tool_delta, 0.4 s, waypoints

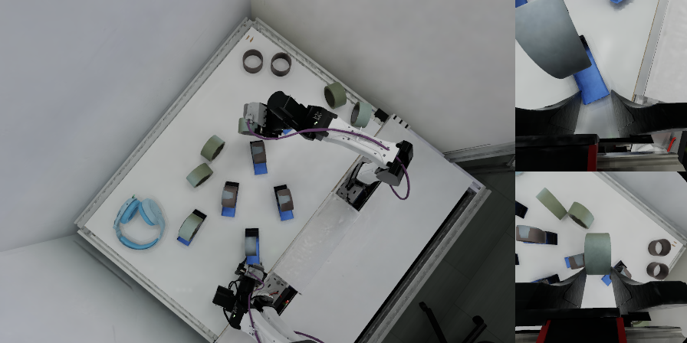R 20 948 222, -71 70 9, 8 -5 100, 48. L -9 1161 -279, 29 57 77, 94 1 -35, 59. Camera 1184, 1 100 7, 100 -1 0

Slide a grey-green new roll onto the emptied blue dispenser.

R475379460544511459482 L500500500500500500471
